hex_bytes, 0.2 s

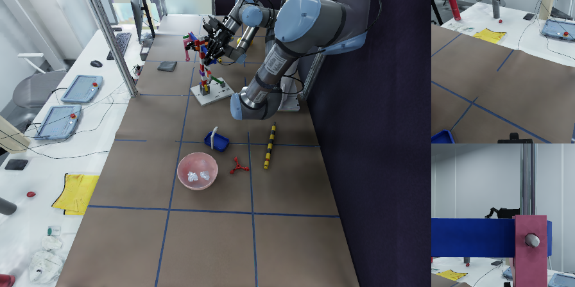R -191 735 1257, -89 -1 -45, -45 -1 89, 18. L -50 648 994, -61 72 -32, -47 0 89, 24. Camera 1016, -1 82 58, 100 2 0

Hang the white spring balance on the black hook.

800800800800800800CC07F07F9815800800800FFD
